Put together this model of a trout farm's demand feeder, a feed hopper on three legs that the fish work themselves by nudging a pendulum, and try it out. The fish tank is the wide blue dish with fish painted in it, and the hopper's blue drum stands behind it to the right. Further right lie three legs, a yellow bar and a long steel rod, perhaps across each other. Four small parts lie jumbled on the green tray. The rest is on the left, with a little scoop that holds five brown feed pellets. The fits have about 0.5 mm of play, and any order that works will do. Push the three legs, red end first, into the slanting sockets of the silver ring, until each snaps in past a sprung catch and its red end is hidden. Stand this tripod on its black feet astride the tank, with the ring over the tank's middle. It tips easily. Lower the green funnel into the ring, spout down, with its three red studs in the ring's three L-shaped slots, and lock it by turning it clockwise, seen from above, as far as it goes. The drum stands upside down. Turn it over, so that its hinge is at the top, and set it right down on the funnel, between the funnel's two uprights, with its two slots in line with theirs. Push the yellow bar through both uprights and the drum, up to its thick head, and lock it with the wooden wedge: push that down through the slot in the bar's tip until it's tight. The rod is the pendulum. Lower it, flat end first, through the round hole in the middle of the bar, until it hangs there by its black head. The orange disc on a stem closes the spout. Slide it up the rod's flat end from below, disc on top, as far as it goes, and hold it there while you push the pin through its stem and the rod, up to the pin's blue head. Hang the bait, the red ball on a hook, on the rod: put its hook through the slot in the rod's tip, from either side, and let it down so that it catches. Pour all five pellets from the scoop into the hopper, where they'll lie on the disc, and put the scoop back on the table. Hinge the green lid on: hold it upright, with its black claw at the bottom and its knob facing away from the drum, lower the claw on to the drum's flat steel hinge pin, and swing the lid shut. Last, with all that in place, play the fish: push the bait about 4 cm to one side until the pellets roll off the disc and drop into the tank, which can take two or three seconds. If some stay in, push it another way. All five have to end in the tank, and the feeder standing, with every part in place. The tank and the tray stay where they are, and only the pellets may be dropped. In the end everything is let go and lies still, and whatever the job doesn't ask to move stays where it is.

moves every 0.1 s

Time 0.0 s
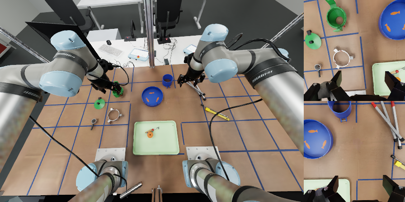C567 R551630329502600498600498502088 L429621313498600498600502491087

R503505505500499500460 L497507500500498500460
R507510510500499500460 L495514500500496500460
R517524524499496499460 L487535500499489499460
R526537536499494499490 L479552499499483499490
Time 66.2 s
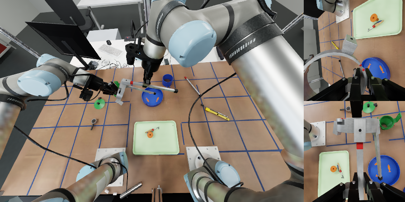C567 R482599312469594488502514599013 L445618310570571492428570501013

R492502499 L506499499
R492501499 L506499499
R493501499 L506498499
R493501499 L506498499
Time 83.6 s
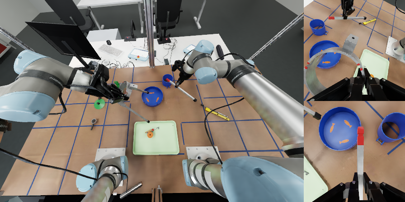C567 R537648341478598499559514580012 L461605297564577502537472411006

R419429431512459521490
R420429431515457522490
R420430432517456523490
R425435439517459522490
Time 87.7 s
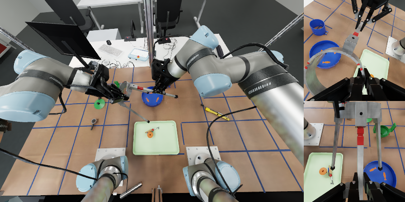C567 R494613311449586497494500600012 L461605297564577502537472411006

R494496500
R495496500
R496498500
R498498500
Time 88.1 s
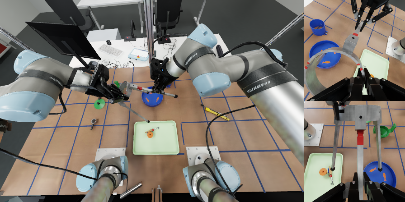C567 R493612311449586497494500600012 L461605297564577502537472411006

R498499499
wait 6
R499499500
R498499500
R495497500
R493495500
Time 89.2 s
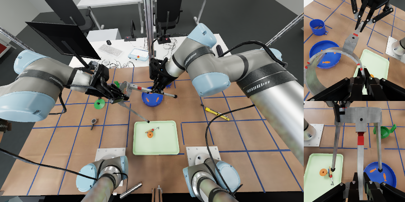C567 R492611311449586497494500600012 L461605297564577502537472411006

R489493500
R487491500
R485491499
R486491500
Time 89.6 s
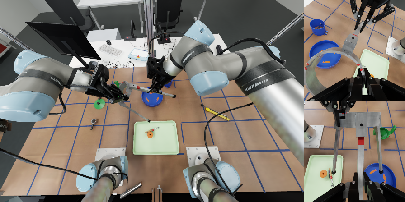C567 R489610311450586497494500600013 L460605297564577502537472411006

R488492499
R488493499
R491494498
R492495498
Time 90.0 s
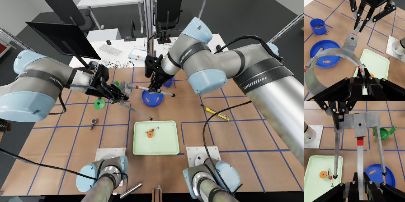C567 R488609311450587497495500600013 L460605297564577502537472412006

R493496497 L502499500
R493497498 L502499501
R494497498 L503499501
R494497498 L503499501
R494497498 L503499501
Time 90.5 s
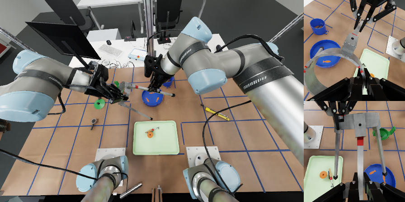C567 R488608311450587497495500600013 L460605297564577502537472412006

R495498498 L503499501
R495498498 L503499501
R495498498 L503499500
R495498498 L503499500
R495498498 L503499500
R495498498 L503499500
R495498498 L503499500
R495498498 L503499500
R495498498 L503499500
R495497498 L503499500
R496497499500499500490 L503499500
R497497499500498499490 L503499500
R499496500500498498490 L503499500
R500496501500497497490 L503499500
R501496502501497497490 L503499500
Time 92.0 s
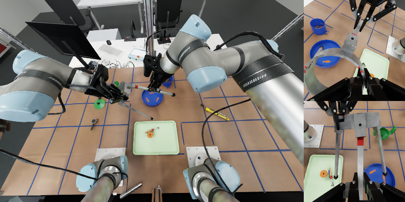C567 R488608311452587496494501600013 L460605297564577502537472412006

R502497502501497497490 L503499500
R502497502501497497490 L503499500
R501497502501497497490 L502499500
R501497502501497497490
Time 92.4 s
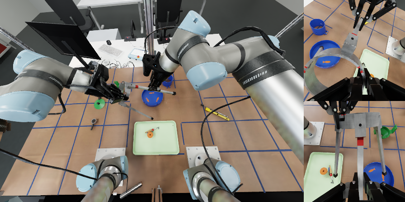C567 R488607312455589496491500600013 L460605297564577502537472412006

R501497502501497496490
R501497502501497497490
R501497502501497497490
R501498502501498497490
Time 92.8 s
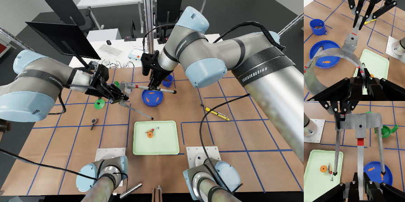C567 R488606312457590496489499599012 L460605297564577502537472411006

R501499502501498497490
hold
hold
hold
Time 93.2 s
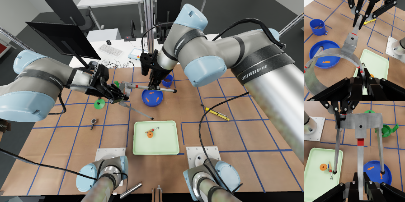C567 R488606313459591496487499599012 L460605297564577502537472411006

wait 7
R500499500
R499498500501500499490
R498498501
R497497501501498498490
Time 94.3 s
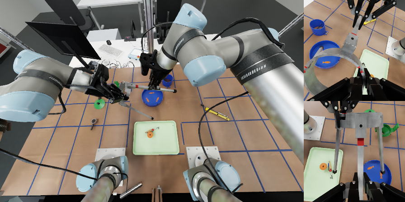C567 R489606313460591496487499599012 L460605297564577502537472411006

R496496502502498498490
R496496502501498497490
R496496501501498498490
R497497501
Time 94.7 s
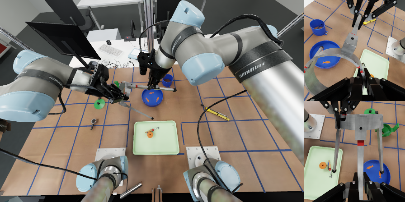C567 R488605313461592496486498599012 L460605297564577502537472411006

R498498500
R498498500
R498498500
R498498500
R498498500
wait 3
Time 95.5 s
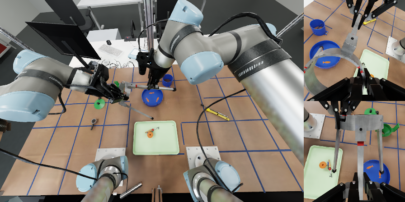C567 R487605313462592496485498599012 L460605297564577502537472411006

hold
R498499500
R497498499
R495498499
R494498499
R493498499
R494498499
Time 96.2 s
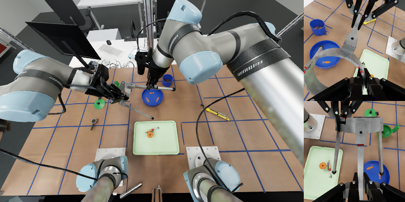C567 R486604313462592496485498599012 L460605297564577502537472411006

R496499499
R497499500
hold
hold
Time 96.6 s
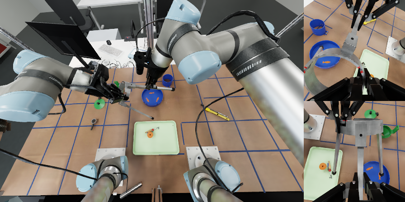C567 R485604313462592496485498599012 L460605297564577502537472411006

hold
hold
R500501500499500500520
R500501500499500500520
R500501500499500500520
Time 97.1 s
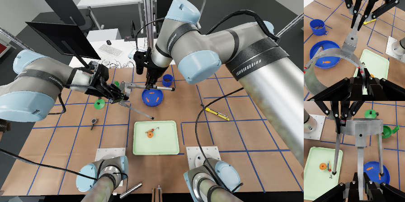C567 R485604313462592496485498599017 L460605297564577502537472411006

R500501500500500500520
R501501500500500499510
hold
hold
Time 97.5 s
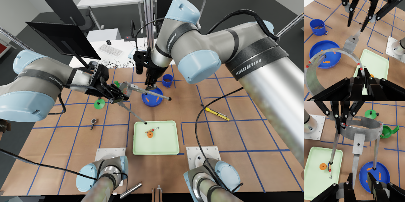C567 R485604313462592496484498599032 L460605297564577502537472411006

hold
hold
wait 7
R502496500
R503492500
